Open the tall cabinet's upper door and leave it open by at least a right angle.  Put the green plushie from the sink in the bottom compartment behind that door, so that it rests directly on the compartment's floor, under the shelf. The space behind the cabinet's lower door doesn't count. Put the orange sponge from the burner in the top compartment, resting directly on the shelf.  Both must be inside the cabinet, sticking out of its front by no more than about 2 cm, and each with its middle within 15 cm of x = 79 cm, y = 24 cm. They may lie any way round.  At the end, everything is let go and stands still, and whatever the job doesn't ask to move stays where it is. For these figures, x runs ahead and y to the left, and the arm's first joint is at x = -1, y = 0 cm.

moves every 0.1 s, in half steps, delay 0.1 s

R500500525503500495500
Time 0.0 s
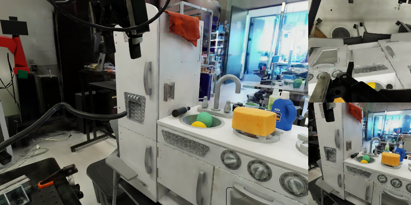C515 R484505352508598518433492573088e374422284

R503498549506498492500
R502498576509498487500
R499498596511498487500
R498498600511500487500
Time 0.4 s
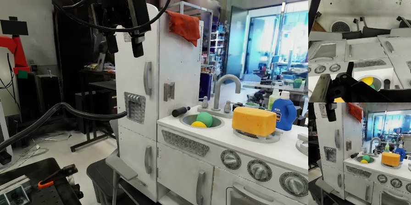C515 R485505358512597521431493572088e374422285

R499498602511500489500
R500498601513500488500
R502498599513500488500
R502498599513500486500
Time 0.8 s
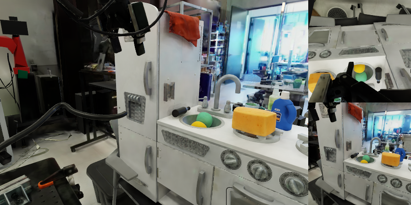C515 R485504373520595526429495571088e376421287

R500498601513500486500
R500498599513500488500
R500498599513500488500
R502496601513500488500
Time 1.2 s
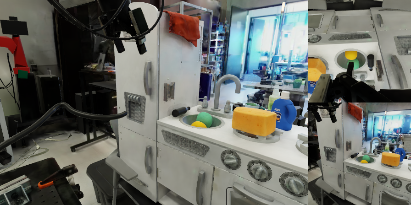C515 R485504387527591532428497570088e379420291

R504494600511500489500
R506494598511500489500
R508492591509500489500
R509492580508500490500
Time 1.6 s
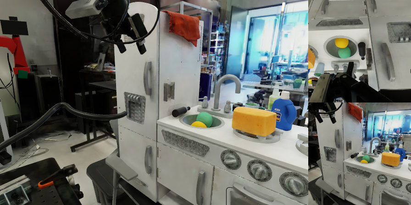C515 R485504401533587538427498569088e383420296

R511492570506500490500
R511494555504502493500
R510494545505502495500
R510494537503502495500
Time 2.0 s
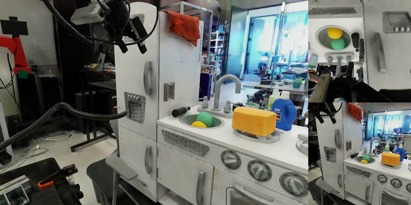C515 R485504409536584540427499568088e386420300

R511492532503502495500
R510492530
R510492528503502495500
R511494526
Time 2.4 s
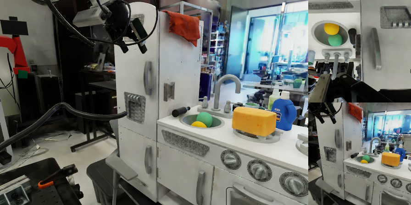C515 R485503414538582542427499568088e387420302

R511494524503500495500
R511494518
R511494511
R510494508
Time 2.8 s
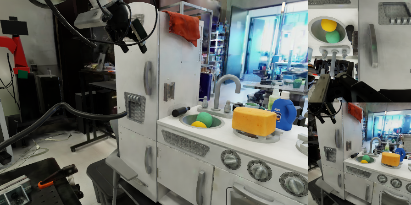C515 R485503417539581543426500568088e388420304

R510494506
R508496506
R505498503
hold
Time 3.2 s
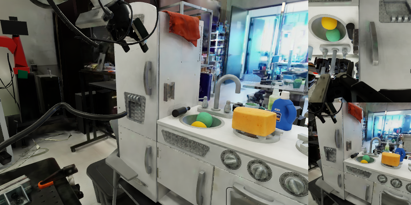C515 R486502418540581543427500568088e389420304

hold
hold
hold
hold
R508518508498500501460
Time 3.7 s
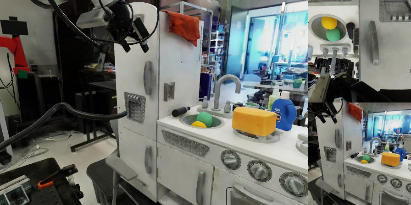C515 R486503418540581543427500568088e389420305

R517536518498500501460
R526550526500502500460
R529554530501500502460
R527550530502500501468
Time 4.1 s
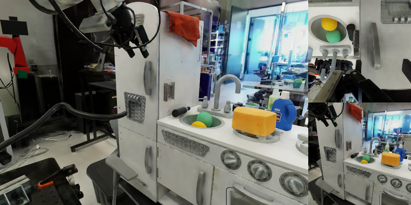C515 R488507419540581542427501568062e392420307

R523538525502500499478
R518528522502500499487
R515520519
R512514515
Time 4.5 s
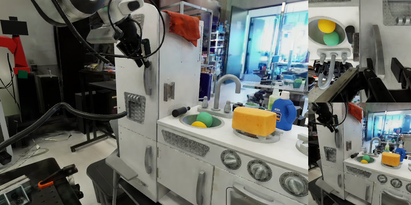C515 R491513422540581543427500569035e398421312

R512512513
R509514512
R509514512
R509514510
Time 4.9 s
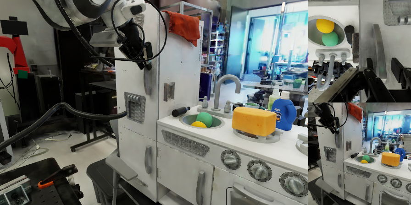C515 R493516424540581543427500569035e400422314

R506508509500500500465
R505504505500500500465
R503500503500500500467
R502498501500500500477
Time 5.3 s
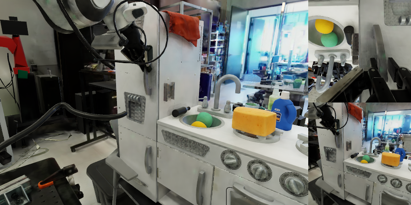C515 R493517425540581543427500569019e401422315

R501500502500500500486
R500500500499500498487
R500500500499500498487
hold
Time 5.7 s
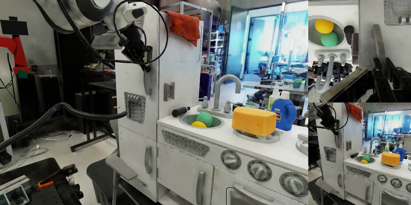C515 R493517425540581542427500569013e402422315

hold
R500500500
R500500500
R500500500
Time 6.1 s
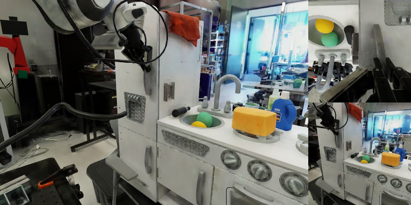C515 R493517425540581542427500569013e402422315

hold
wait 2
R487500489502508499490
R471500479502518499490
R446500463502532501490
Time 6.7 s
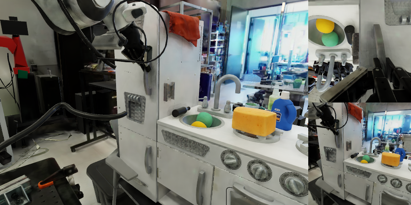C515 R493517425542581542428501570014e401422315

R422500449503544503490
R427500453502538506490
R415500453502544506490
R405500453499548504490
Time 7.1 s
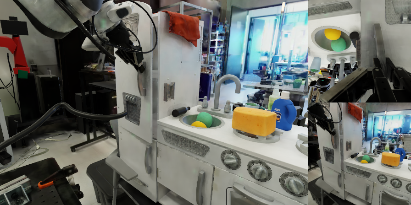C515 R487517421548580535440501580014e397421312

R419500462499538504490
R410498464501542502490
R402498468501544502490
R418498474501536502490
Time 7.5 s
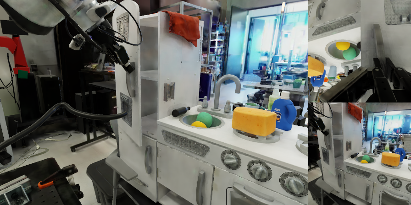C515 R478517416553581525457500590014e390420308

R409498479501540502490
R404498482500542500490
R420498488500534500490
R413498492501538502490
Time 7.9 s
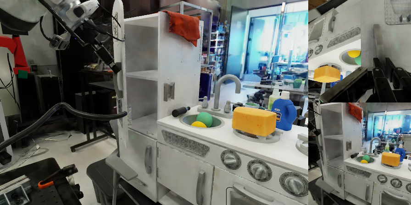C515 R467517413557581514475501597014e384420305

R406498496501542502490
R421498499501536504490
R414498505501540504490
R416498510501542504490
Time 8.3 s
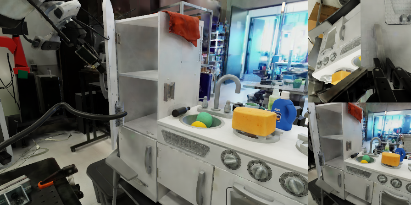C515 R456517412560580504492500600013e381420305

R428498509499536504490
R431498512499534504490
R438498515499532504490
R440498516499530504490
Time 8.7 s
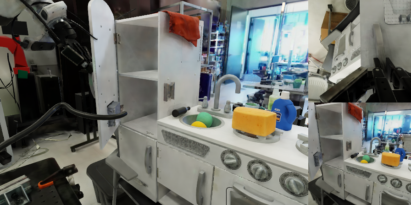C515 R447517413560580495509499600013e381420308

R446498515499528504490
R456498514499522504490
R462498512500518506490
R466498511500516506490
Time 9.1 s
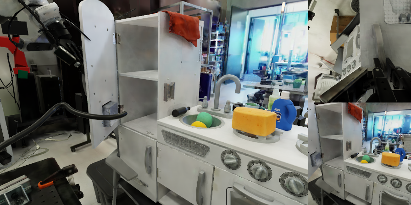C515 R441517415560579488520499598013e383421312

R468498511500516506490
R466498513500516506490
R466498513500516506490
R470498512500514506490
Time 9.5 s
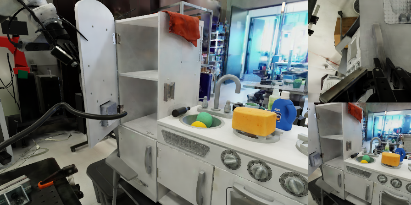C515 R438517416559579485526499597013e385421314

R475498509500512506532
R479498508500508506532
R483498507500506506531
R483502498497506505523
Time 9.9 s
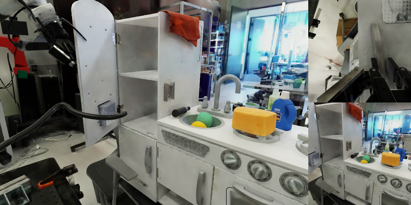C515 R437517418558580484529498596026e386421316

R483504492495506505514
R484506488495504505506
R485506490495504505500
R488502493497502503500
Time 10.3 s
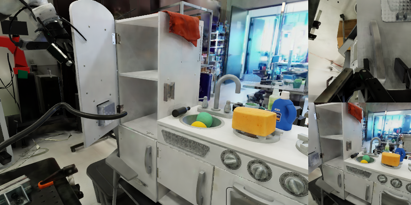C515 R436517418557580483530498595045e387421317

R493500496
R497500497
hold
hold
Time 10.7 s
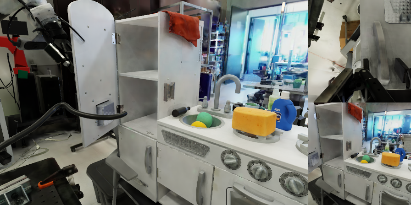C515 R435517417556581482531500595045e387421317

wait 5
R485476504
R470452510
R442424501500496500500
R421404492500494500500
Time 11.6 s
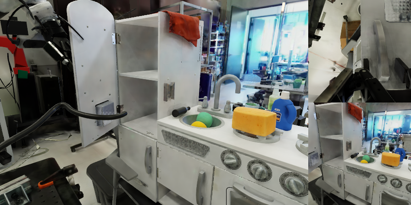C515 R433515418556581481532500595045e386421316

R423420461499490498500
R434442433499486496500
R449468412500484494500
R472486419500488494500
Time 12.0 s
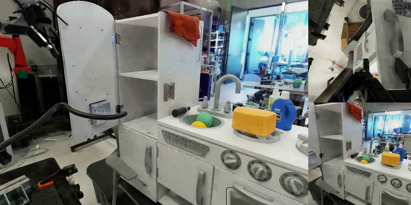C515 R421504415555582483528501596045e379421310

R482492412502486491500
R488496408502484493500
R488498402505480495500
R491498422505484495500
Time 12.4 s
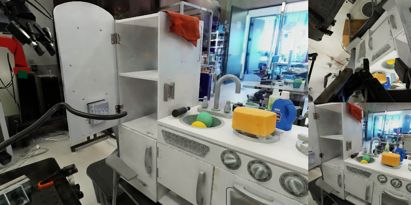C515 R417503405558580484523503597045e371421299

R519500426507482494500
R546506434505480497500
R567514432503478497500
R583518447504480499460
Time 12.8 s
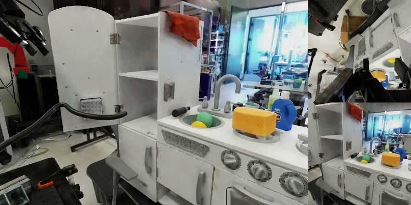C515 R418503393560579488515503599045e364424284

R591518463503482497460
R597518476503482495460
R577514487503486495466
R580514491503486495476
